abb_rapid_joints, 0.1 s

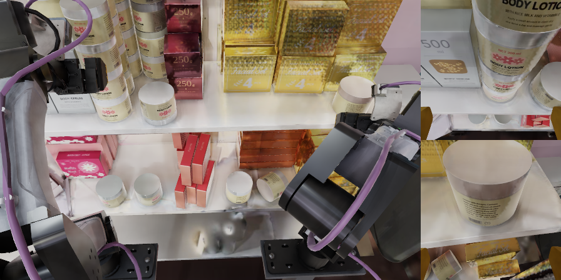R joints -50 60 29 -5 -35 -25, 266 -383 51, 87 -13 -48, -13 -99 3, 93. L joints 19 52 64 -48 16 10, 271 267 198, 82 0 -57, 1 -100 1, 93. Camera -245 8 567, 67 -2 -75, -4 -100 0
T_ROB_R: MoveAbsJ [-49.6,59.7,28.8,-4.9,-35.2,-24.6], vmax, fine, tool0;
T_ROB_R: g_MoveTo 93.0;
T_ROB_L: MoveAbsJ [19.1,52.1,63.7,-48.3,15.8,10.4], vmax, fine, tool0;
T_ROB_L: g_MoveTo 93.0;

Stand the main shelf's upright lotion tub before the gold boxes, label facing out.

T_ROB_R: MoveAbsJ [-48.9,61.4,31.8,-3.6,-36.7,-25.7], vmax, fine, tool0;
